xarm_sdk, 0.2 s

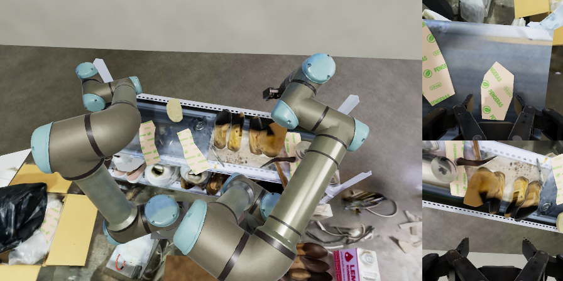R 383 -234 922, 43 1 -90, -3 100 0, 88. L 503 519 634, 0 0 -100, 13 99 0, 71. Camera -174 44 1605, 48 -2 -88, -1 -100 2
right.set_servo_cartesian([382.7, -234.5, 921.6, -179.9, 25.5, -178.1])
right.set_gripper_position(850)
left.set_servo_cartesian([503.3, 518.8, 633.5, 180.0, 0.0, 172.7])
left.set_gripper_position(690)

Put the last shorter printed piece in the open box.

right.set_servo_cartesian([382.6, -234.7, 921.6, -179.8, 25.5, -178.1])
left.set_servo_cartesian([537.5, 520.4, 631.1, 180.0, -0.1, 173.2])
left.set_gripper_position(850)
